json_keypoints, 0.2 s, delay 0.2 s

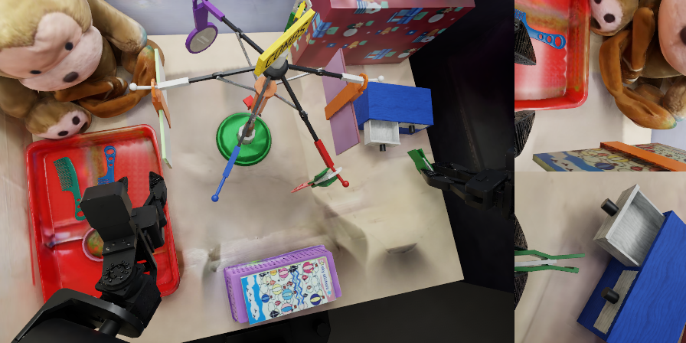R 379 -439 80, 51 22 -83, 40 -92 0, 19. L 435 262 144, 74 5 -68, 8 -100 1, 42. Camera 325 142 731, 16 -19 -97, -15 -97 17
{"right": {"points": [317.3, -465.5, 179.6, 370.8, -421.0, 80.0, 386.2, -456.3, 79.9]}, "left": {"points": [347.1, 256.0, 225.3, 437.9, 231.0, 144.7, 433.0, 292.5, 143.8]}}

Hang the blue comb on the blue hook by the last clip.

{"right": {"points": [317.2, -465.6, 179.5, 374.6, -429.5, 80.0, 382.6, -447.9, 80.0]}, "left": {"points": [393.1, 317.9, 164.6, 468.6, 302.1, 67.5, 455.5, 363.0, 67.4]}}
